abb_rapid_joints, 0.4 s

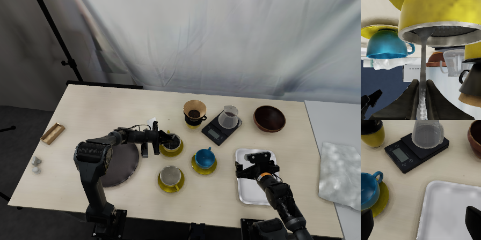R joints 15 46 -25 -3 27 4, 234 -249 195, 72 17 -67, 23 -97 0, 99. L joints -5 108 -53 -86 60 -40, 351 89 125, 18 -88 -45, 98 19 3, 7. Camera -137 15 1023, 56 3 -83, 8 -100 2
T_ROB_R: MoveAbsJ [15.5,46.2,-25.0,-2.9,27.1,4.2], vmax, fine, tool0;
T_ROB_R: g_MoveTo 98.8;
T_ROB_L: MoveAbsJ [-5.1,108.3,-52.6,-85.5,60.4,-40.1], vmax, fine, tool0;
T_ROB_L: g_MoveTo 7.5;

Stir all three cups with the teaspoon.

T_ROB_R: g_MoveTo 99.8;
T_ROB_L: MoveAbsJ [-11.4,110.7,-57.5,-89.0,55.8,-42.7], vmax, fine, tool0;
T_ROB_L: g_MoveTo 0.0;
